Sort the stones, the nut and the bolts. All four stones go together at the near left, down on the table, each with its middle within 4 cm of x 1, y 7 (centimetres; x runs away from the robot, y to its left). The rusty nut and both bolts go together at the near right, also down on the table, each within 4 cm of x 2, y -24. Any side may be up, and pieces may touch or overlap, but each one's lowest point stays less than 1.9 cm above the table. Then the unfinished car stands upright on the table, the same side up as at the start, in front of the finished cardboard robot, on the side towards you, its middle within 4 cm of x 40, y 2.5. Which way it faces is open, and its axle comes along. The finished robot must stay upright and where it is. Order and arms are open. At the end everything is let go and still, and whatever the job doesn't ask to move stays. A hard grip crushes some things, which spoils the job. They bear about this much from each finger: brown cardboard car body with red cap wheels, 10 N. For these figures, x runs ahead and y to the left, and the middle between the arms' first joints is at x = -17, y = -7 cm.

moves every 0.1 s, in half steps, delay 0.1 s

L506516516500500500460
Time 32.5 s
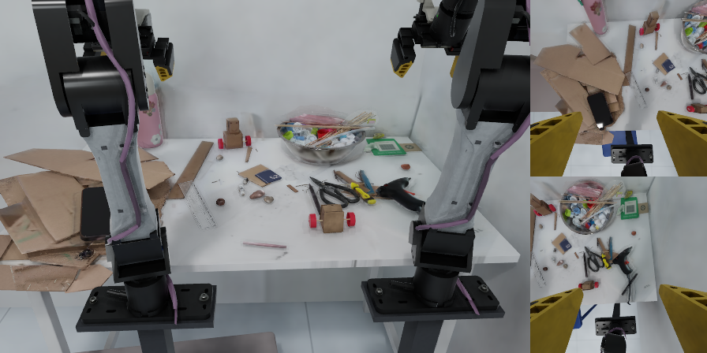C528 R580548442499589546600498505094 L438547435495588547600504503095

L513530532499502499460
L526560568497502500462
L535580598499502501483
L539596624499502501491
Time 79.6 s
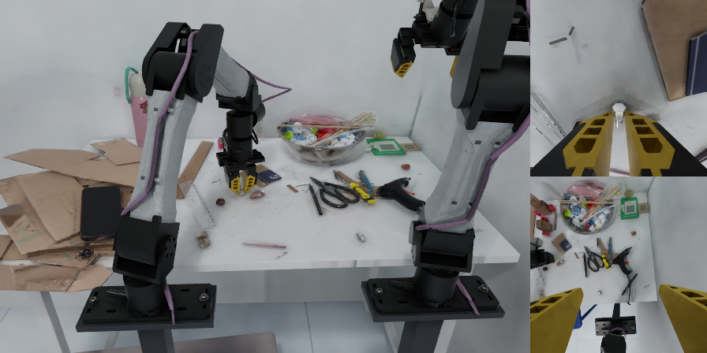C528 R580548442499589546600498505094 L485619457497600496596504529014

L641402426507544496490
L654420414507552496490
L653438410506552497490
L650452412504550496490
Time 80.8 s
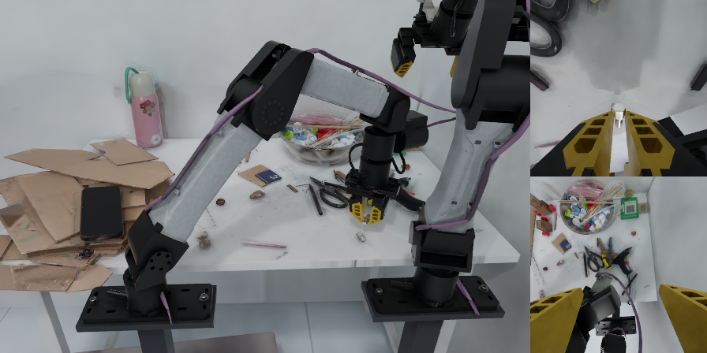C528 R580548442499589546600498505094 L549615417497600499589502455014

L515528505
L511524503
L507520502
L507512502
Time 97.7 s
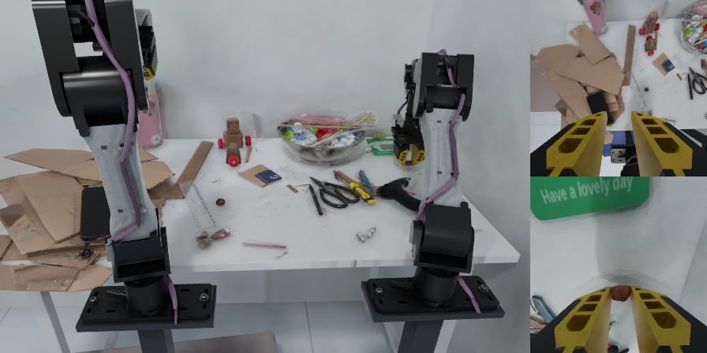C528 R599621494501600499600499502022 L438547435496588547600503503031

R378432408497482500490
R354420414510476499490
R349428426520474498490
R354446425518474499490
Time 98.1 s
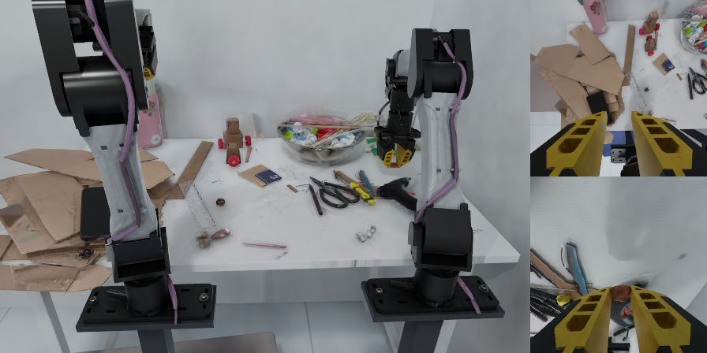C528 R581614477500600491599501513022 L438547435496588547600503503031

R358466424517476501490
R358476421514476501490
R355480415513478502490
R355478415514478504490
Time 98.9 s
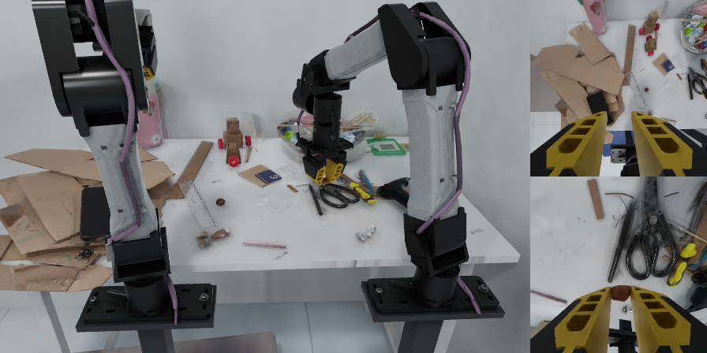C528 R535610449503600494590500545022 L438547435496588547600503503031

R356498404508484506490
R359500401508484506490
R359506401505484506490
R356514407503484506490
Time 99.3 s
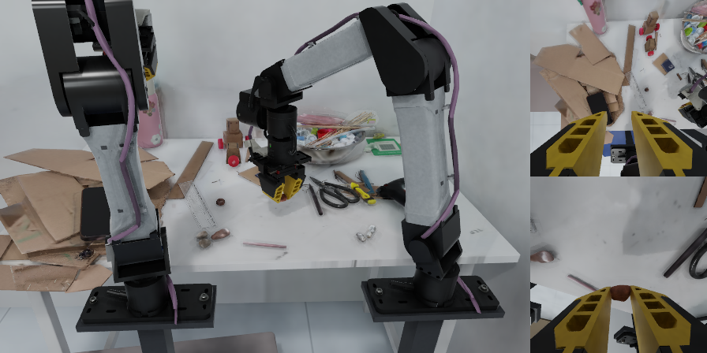C528 R508610430504600497580499560022 L438547435496588547600503503031

R361524415503486506490
R369530419503488506490
R405538440503496506490
R432544461503502506490
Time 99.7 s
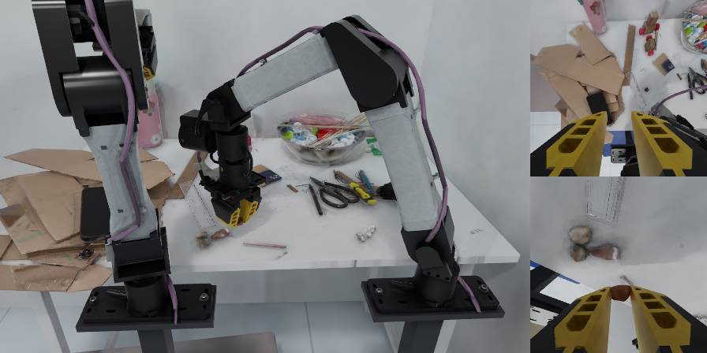C528 R487615415504600498571499570022 L438547435496588547600503503031

R465542486503506506490
R477536499502506509490
R484526503502506509490
R491524502503504506490
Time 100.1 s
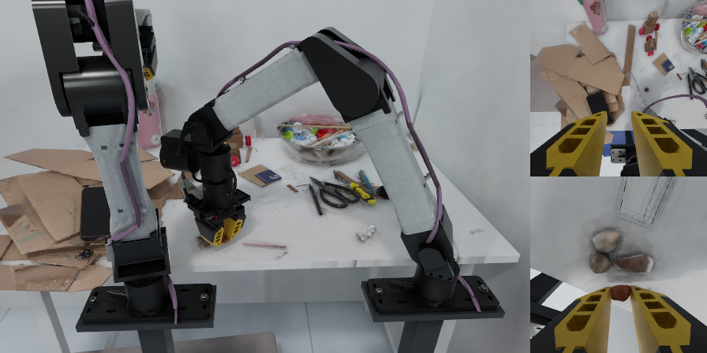C528 R481621412504600498571499570022 L438547435496588547600503503031

R497518500
R500514500
R501508499
R501506499
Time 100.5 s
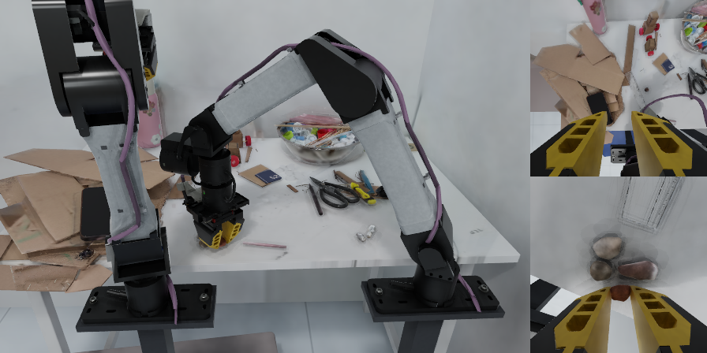C528 R480623412502600498572499569022 L438547435496588547600503503031

R501506499
R501508499
R501504499
hold
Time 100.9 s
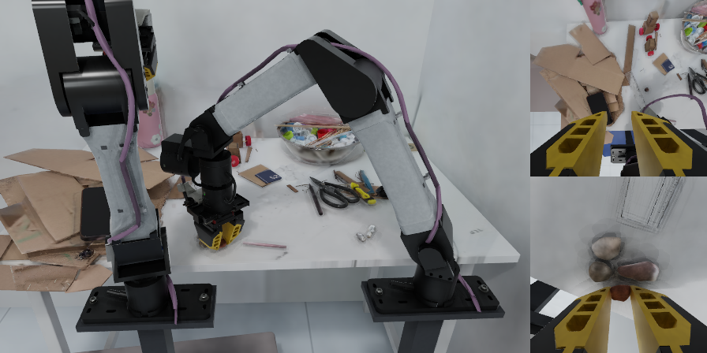C528 R480624412502600498572499569022 L438547435496588547600503503031

hold
hold
hold
R500496500501500501514
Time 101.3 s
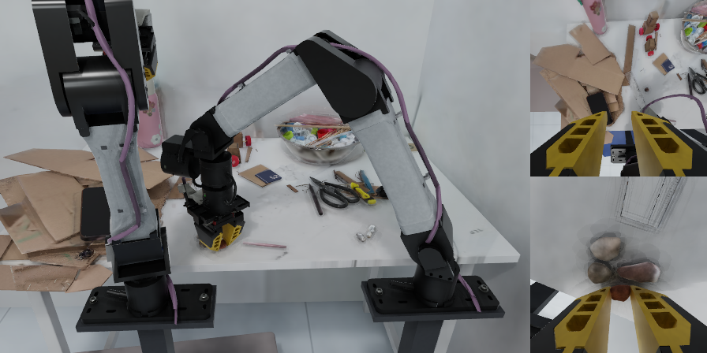C528 R480624412502600498573500569022 L438547435496588547600503503031

R500496500500500500513
R500468500500500500510
R499440501
R492412553
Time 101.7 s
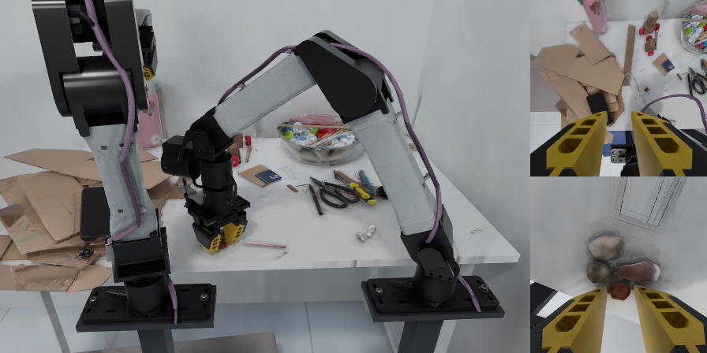C528 R481624412503600498573499569033 L438547435496588547600503503031

R485392605501504504500
R485412656501506504500
R503460679497506494500
R517522652491500484500
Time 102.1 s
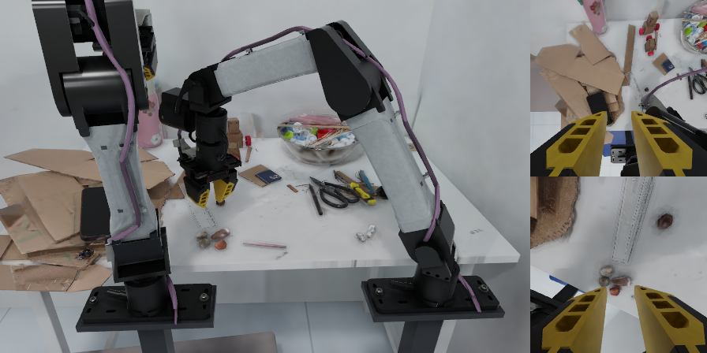C528 R474607431494600503577503564033 L438547435496588547600503503031

R518552621490496483500
R519554569489492485500
R513542532493492490500
R510522505495492494500
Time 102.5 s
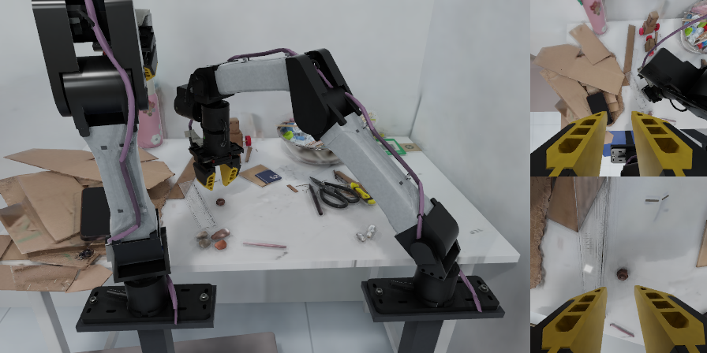C528 R475614452499600501579501561033 L438547435496588547600503503031

R503508500497492497500
R503504500497494497500
R503504500
R503506500
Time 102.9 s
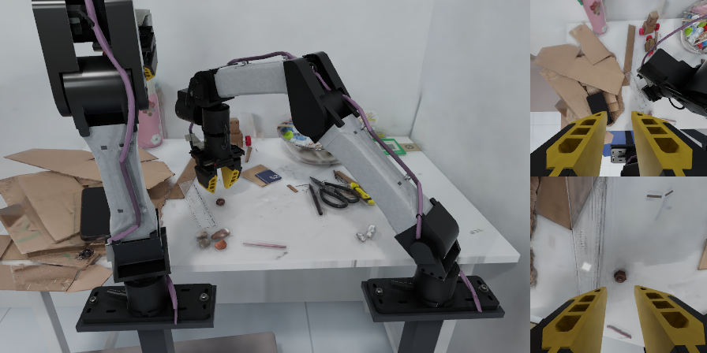C528 R476615452500600500578500562033 L438547435496588547600503503031

R503508500
R503508500
R503504500
hold
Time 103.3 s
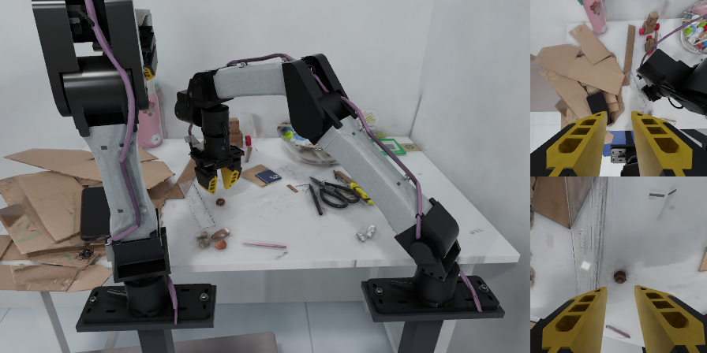C528 R476616452501600499577500564033 L438547435496588547600503503031

hold
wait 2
R500516500
R500532497
R502542496
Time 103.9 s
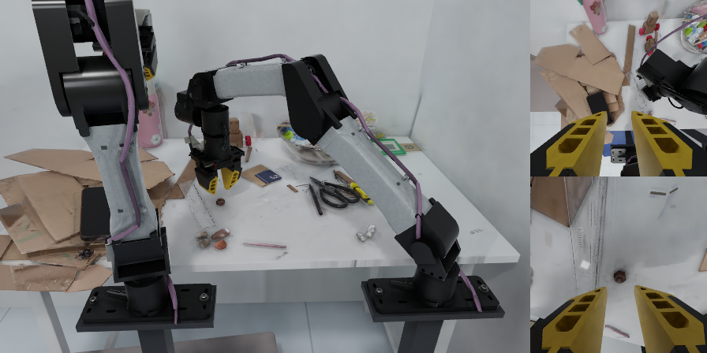C528 R476617452502600498577500564033 L438547435496588547600503503031

R500542497
R494528503
R491520505505502506500
R491510505504502504500
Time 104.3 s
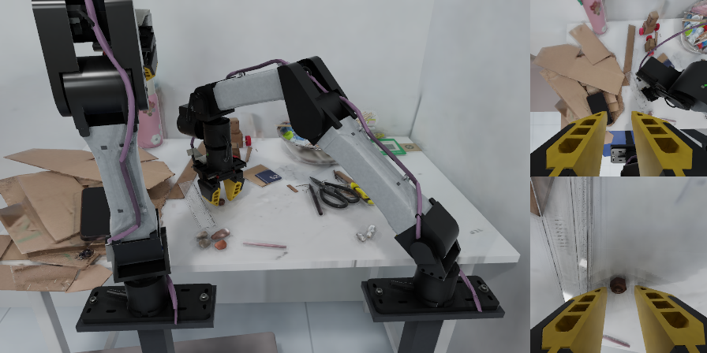C528 R478623451504600497577499564033 L438547435496588547600503503031

R493504504
R496498504
R496498504
R496498504
R494498503
R497500503
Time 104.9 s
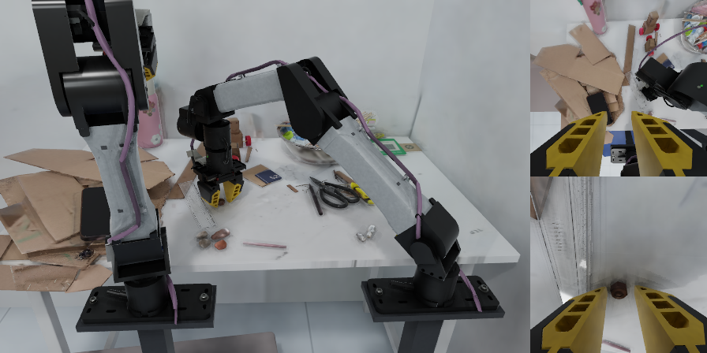C528 R477624451503600498577500564033 L438547435496588547600503503031

hold
hold
hold
hold
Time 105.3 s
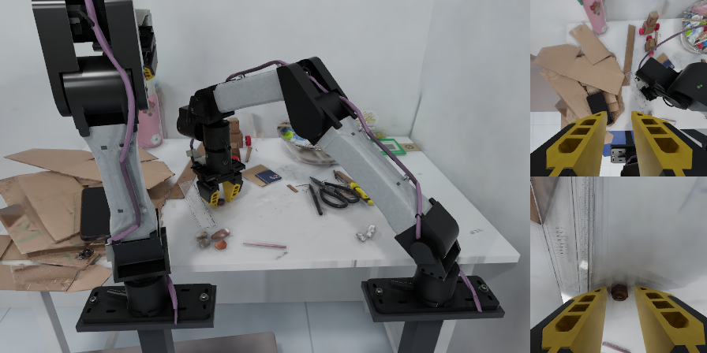C528 R477625452502600498577500564033 L438547435496588547600503503031

R501498499500500500475
R501498499500500500475
R500498497500500500486
R500498497500500500492
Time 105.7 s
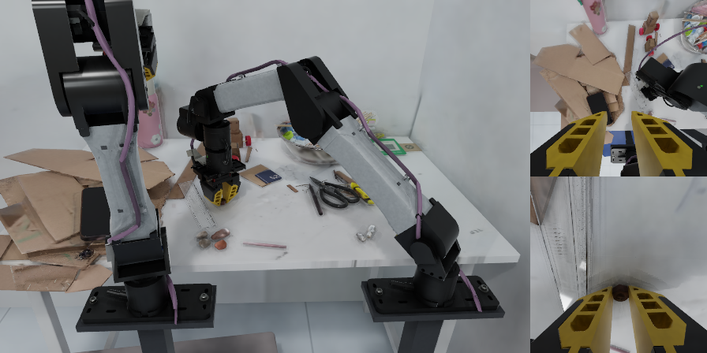C528 R477625452502600499577499564018 L438547435496588547600503503031

R500498497500500500492
R500498497500500500492
hold
hold
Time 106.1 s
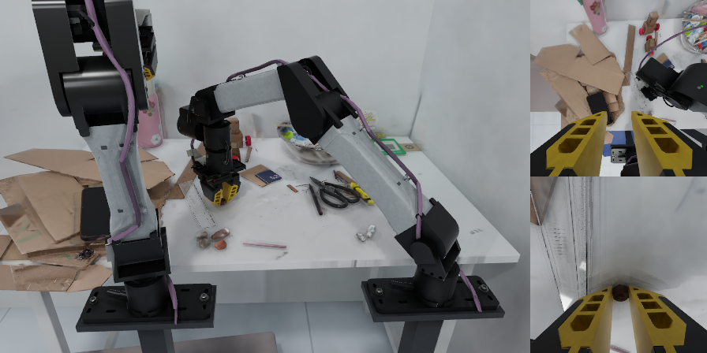C528 R477625452502600499577499563018 L438547435496588547600503503031

R500474497
R500450497
R538422485
R572398475
R621406460
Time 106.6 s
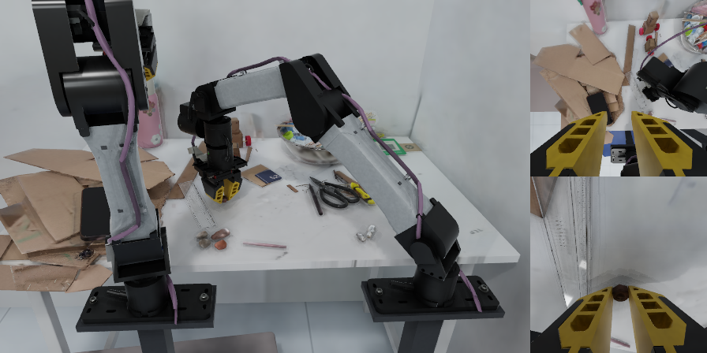C528 R480621450504600498577498563018 L438547435496588547600503503031

R639418463505498506490
R646448470507496507490
R643474473508496509490
R637492470508492509490
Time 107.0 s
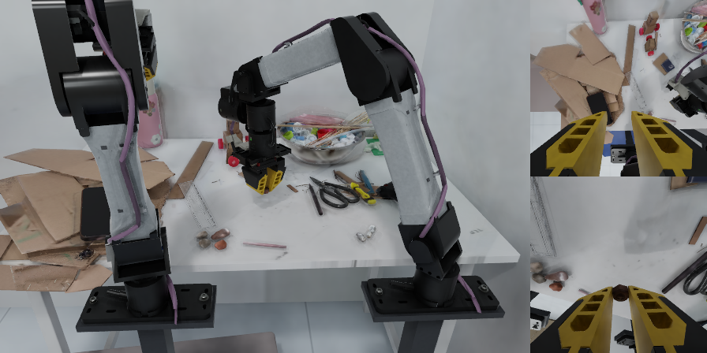C528 R505610439506600495579498562018 L438547435496588547600503503031

R637496470508492509490
R634502472508490509490
R636508474510490508490
R623524475508488506490
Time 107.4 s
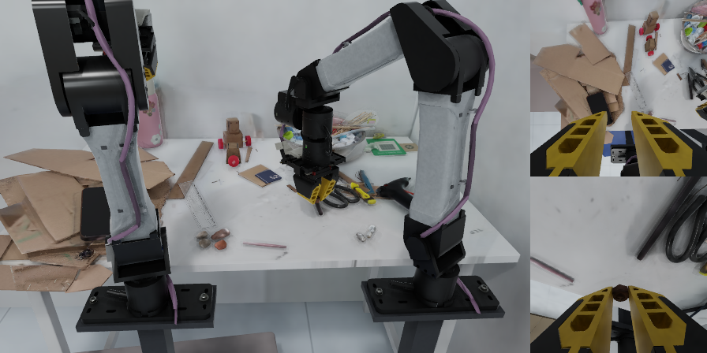C528 R532611430505600495580499560018 L438547435496588547600503503031

R613534478508488506490
R570544493508486506490
R538550506507486505490
R506542519510486505490
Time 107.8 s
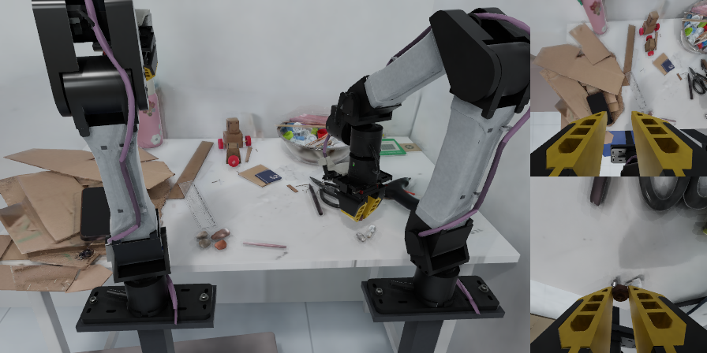C528 R550616424504600495581500559018 L438547435496588547600503503031

R496538525510488505490
R495530524508492503490
R495524521506494503490
R496514517
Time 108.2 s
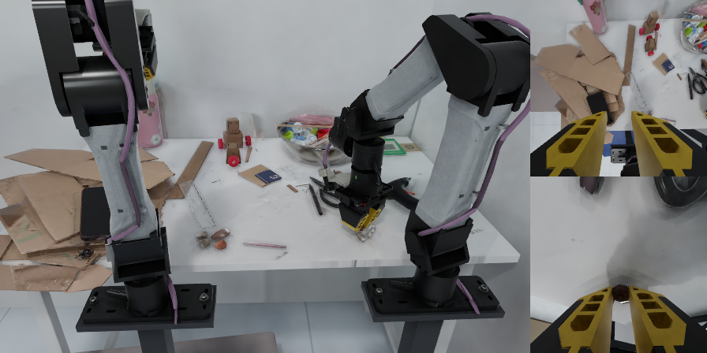C528 R551623424503600498577499563018 L438547435496588547600503503031

R498508515
R498504513
R498504510
R500502508
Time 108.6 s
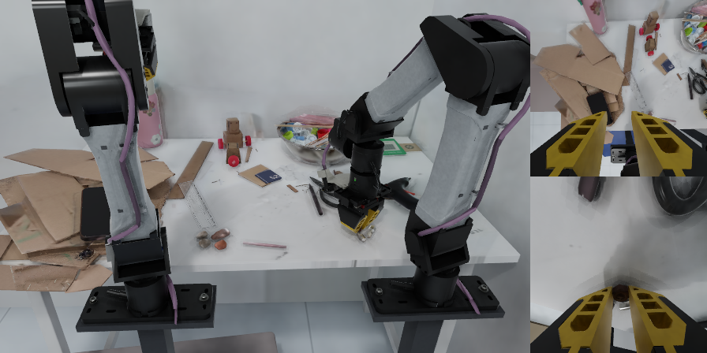C528 R551624425502600499577499564018 L438547435496588547600503503031

R501502507
R501502507
R498498507
R495498507
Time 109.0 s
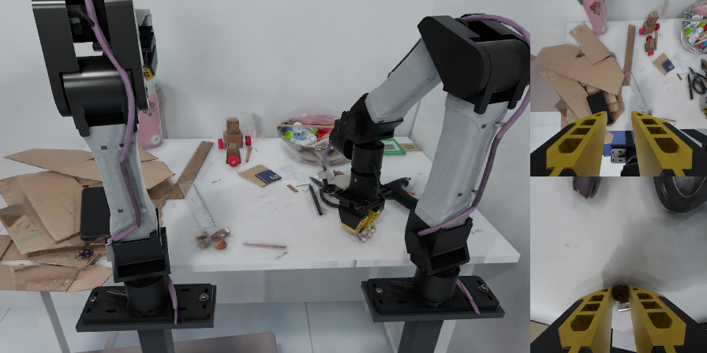C528 R551625425502600499577499564018 L438547435496588547600503503031

R495496507
R495496507
R497498506
hold
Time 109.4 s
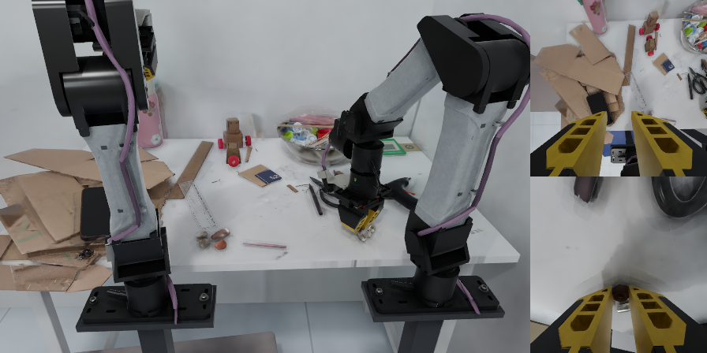C528 R551624426502600499576499565018 L438547435496588547600503503031

hold
hold
hold
R500498500500502500514
R500498500500502500513
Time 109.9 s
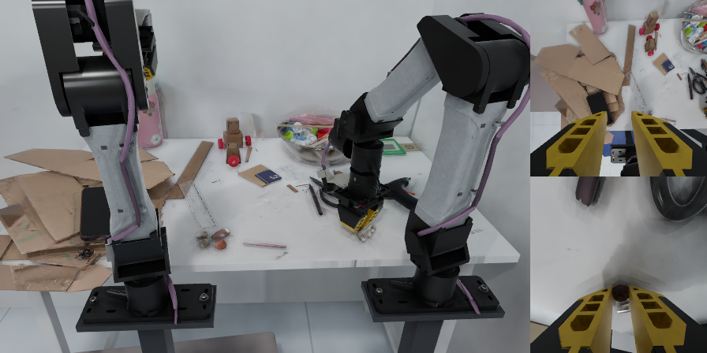C528 R551624426502600499576499565019 L438547435496588547600503503031

R500470500500502500510
R500442497
R502400496
R503372489
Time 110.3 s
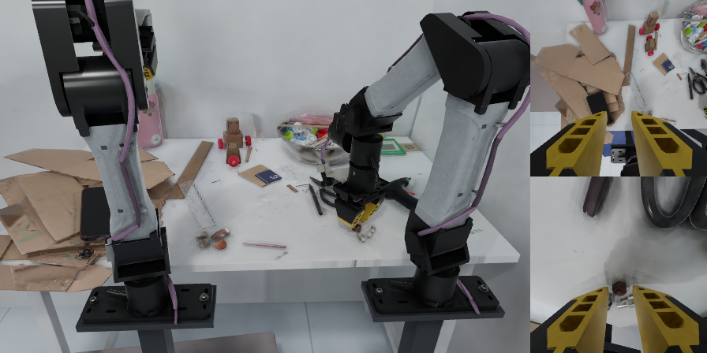C528 R550620428501600501576499565029 L438547435496588547600503503031

R508390479494500497500
R511422468487500495500
R515466460483500494500
R513488464486502494500
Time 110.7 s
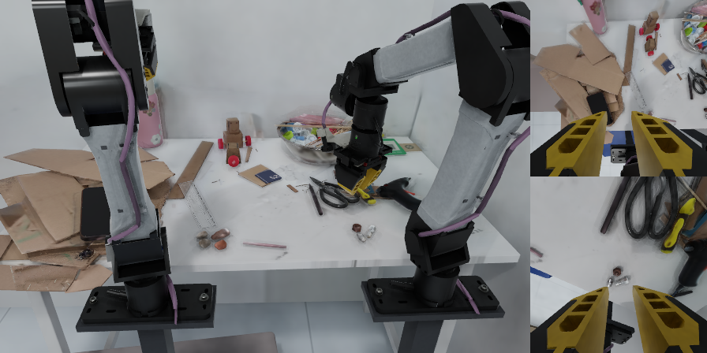C528 R549603430500600504576497565029 L438547435496588547600503503031

R510496475492502497500
R506496483
R505496487
R505496487
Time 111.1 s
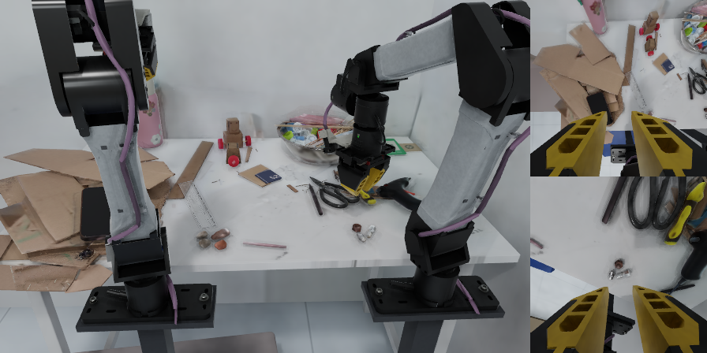C528 R550602428502600500576499565029 L438547435496588547600503503031

R505496490
R502496493
R502500496
R502502496
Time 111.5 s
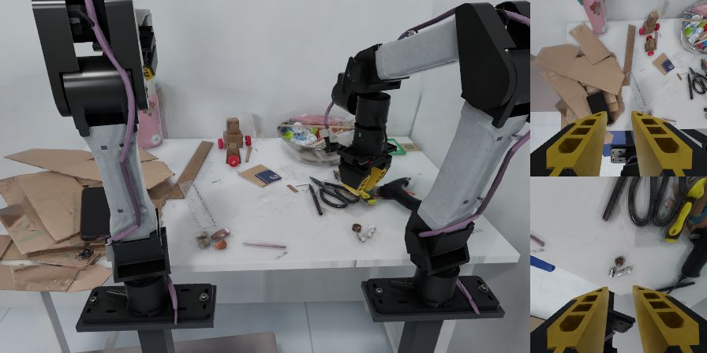C528 R551601427502600500576499565029 L438547435496588547600503503031

hold
hold
hold
hold
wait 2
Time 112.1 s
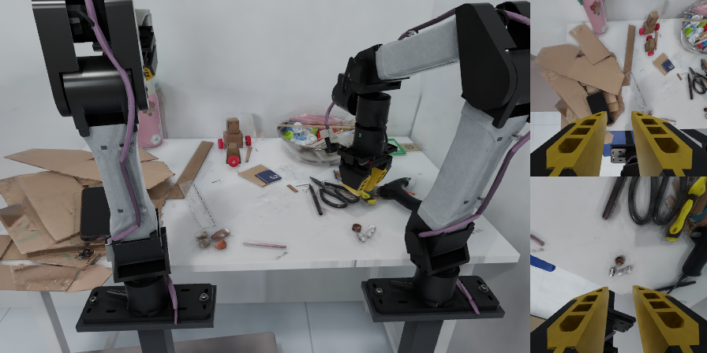C528 R551602426502600499577499564029 L438547435496588547600503503031

hold
hold
hold
hold
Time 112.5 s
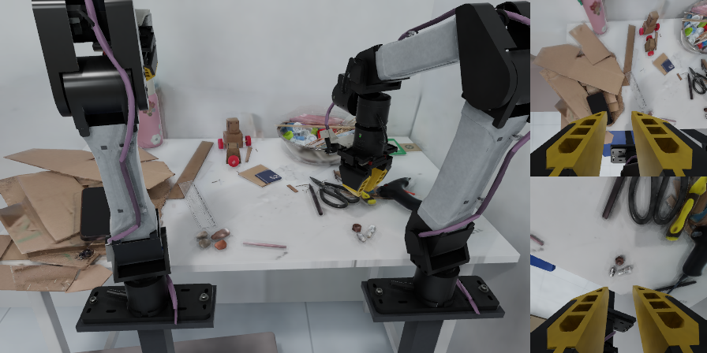C528 R551602426502600499577499564029 L438547435496588547600503503031

hold
hold
hold
hold
